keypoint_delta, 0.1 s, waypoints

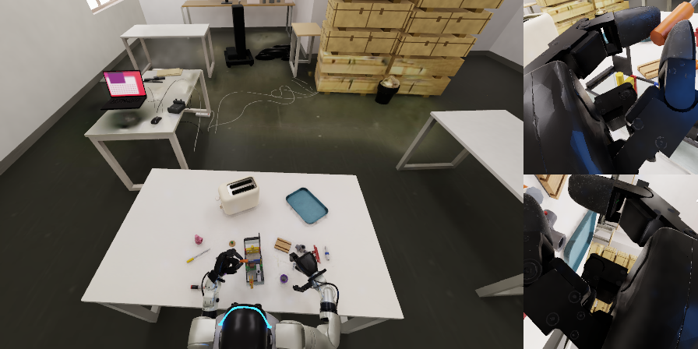R 154 1019 353, -28 87 41, -59 -50 64, 25, tips 5 69 131, 3 101 126, -40 44 61. L -85 902 320, 96 -28 -4, 4 28 -96, 11, tips -1 -78 128, -1 -93 130, -41 -42 56. Camera 1088, 0 74 67, 100 0 0

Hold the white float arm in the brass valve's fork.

R506497500507503498501497507t500502500i500498499 L500500500499497510501503489t500500500i500500500
